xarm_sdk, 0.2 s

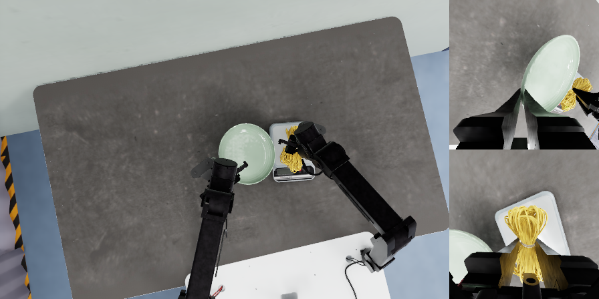R 430 -127 67, 22 14 -97, -49 -84 -23, 30. L 396 116 139, 26 -16 -95, 37 -89 25, 6. Camera 419 116 1171, 5 -1 -100, -23 -97 0
right.set_servo_cartesian([429.7, -127.5, 66.7, -166.5, -6.4, -31.7])
right.set_gripper_position(290)
left.set_servo_cartesian([395.7, 116.3, 138.8, 165.0, -9.9, 25.3])
left.set_gripper_position(58)

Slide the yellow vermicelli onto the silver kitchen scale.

right.set_servo_cartesian([432.2, -129.2, 64.7, -166.2, -7.0, -31.7])
right.set_gripper_position(0)
left.set_servo_cartesian([395.9, 116.2, 138.8, 165.0, -9.9, 25.3])
left.set_gripper_position(0)
